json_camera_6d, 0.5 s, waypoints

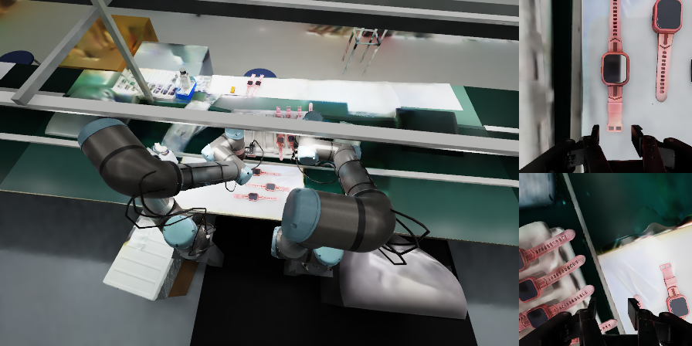R 178 -81 1099, -8 38 92, -43 82 -38, 46. L -107 -32 1160, -2 46 89, -7 88 -46, 46. Camera 1058, 2 -47 -88
{"right": {"position": [0.178, -0.081, 1.099], "rotation": [0.899, 0.428, -0.097, -0.431, 0.819, -0.378], "gripper": 0.046}, "left": {"position": [-0.107, -0.032, 1.160], "rotation": [0.997, 0.077, -0.015, -0.075, 0.884, -0.461], "gripper": 0.046}}

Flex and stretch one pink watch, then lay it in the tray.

{"right": {"position": [0.102, -0.014, 1.157], "rotation": [0.997, 0.077, -0.015, -0.075, 0.881, -0.468], "gripper": 0.046}, "left": {"position": [-0.107, -0.032, 1.159], "rotation": [0.997, 0.075, -0.014, -0.073, 0.883, -0.463], "gripper": 0.046}}
